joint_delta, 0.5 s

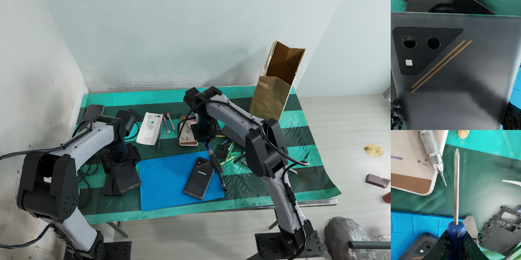R joints 33 135 120 -77 0 20, 376 -63 55, -2 -2 -100, 23 -97 1, 11. L joints -16 100 69 -62 -4 -41, 283 245 55, -5 9 -99, 41 -90 -10, 80. Camera -109 5 864, 56 -3 -83, -6 -100 0

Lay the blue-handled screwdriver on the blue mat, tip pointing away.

R607443489477511653489 L562464509481529752483
